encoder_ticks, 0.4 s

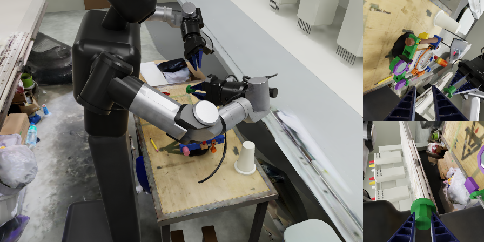R joints -67 -32 45 -62 -134 97 -89, 276 34 254, -62 74 -26, 14 -23 -96, 20. L joints -15 79 -10 -88 136 79 59, 333 256 228, 10 -83 -55, 53 -42 73, 23. Camera 113 -981 905, 9 78 -62, 99 -12 0
1288,1684,2563,1347,523,3156,1032,20,1874,2945,1939,1045,3599,2945,2724,23

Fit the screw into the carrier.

1196,1704,2591,1309,643,3194,864,0,1876,2949,1942,1043,3594,2943,2727,23
